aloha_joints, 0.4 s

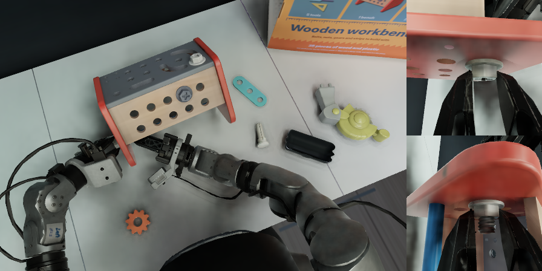R joints -44 -9 58 43 -61 0 -40, 342 78 98, 63 76 15, -21 -1 98, 21. L joints -27 49 -12 11 10 -19 -48, 340 122 101, 50 -69 -53, -75 -5 -66, 21. Camera 103 10 739, 28 -11 -95, -36 -93 0
[-0.466, 0.847, -0.204, 0.187, 0.171, -0.339, -0.842, 0.26, -0.765, -0.164, 1.014, 0.744, -1.061, 0.005, -0.701, 0.27]

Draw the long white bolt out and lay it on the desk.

[-0.886, 0.806, -0.344, 0.586, -0.051, 0.042, -1.433, 0.00, -0.768, -0.163, 1.022, 0.795, -1.079, 0.003, -0.772, 0.00]
